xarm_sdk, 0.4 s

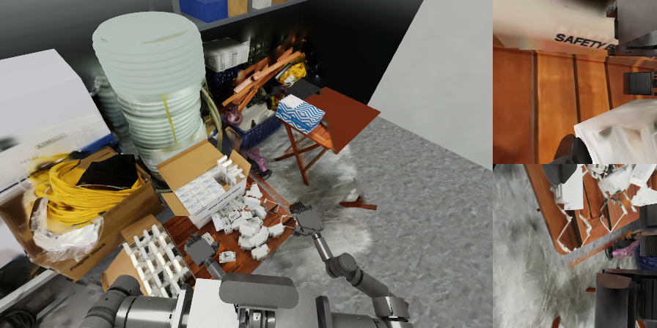R 464 -223 213, 19 15 -97, -97 16 -17, 77, tips -59 -50 146, -81 -137 145, -59 -159 143, -6 -90 63. L 320 262 81, 5 -4 -100, 31 95 -2, 58, tips -56 81 129, -83 173 130, -40 155 128, -11 105 33. Camera -44 32 1254, 64 2 -77, 7 -100 3
right.set_servo_cartesian([463.5, -222.6, 212.6, -170.2, 10.2, -97.6])
right.set_gripper_position(530)
right.move_thumb(-58.8, -49.5, 145.9)
right.move_index(-81.3, -137.1, 144.9)
right.move_middle(-58.8, -158.9, 143.3)
right.move_ring(-5.8, -89.9, 63.3)
left.set_servo_cartesian([319.7, 262.4, 80.8, -178.6, 3.7, 161.9])
left.set_gripper_position(382)
left.move_thumb(-56.4, 81.3, 129.3)
left.move_index(-83.5, 173.3, 130.0)
left.move_middle(-39.6, 155.2, 127.6)
left.move_ring(-10.8, 104.9, 33.2)

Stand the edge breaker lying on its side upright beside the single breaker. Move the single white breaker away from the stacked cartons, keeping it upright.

right.set_servo_cartesian([463.2, -221.3, 213.1, -170.3, 10.4, -97.6])
right.set_gripper_position(546)
right.move_thumb(-59.1, -49.8, 145.9)
right.move_index(-81.3, -137.0, 144.9)
right.move_middle(-58.7, -158.7, 143.2)
right.move_ring(-5.7, -90.1, 63.9)
left.set_servo_cartesian([315.6, 274.8, 28.9, -178.1, 4.6, 167.8])
left.set_gripper_position(368)
left.move_thumb(-56.3, 81.6, 129.0)
left.move_index(-83.7, 173.7, 130.0)
left.move_middle(-39.8, 155.6, 127.7)
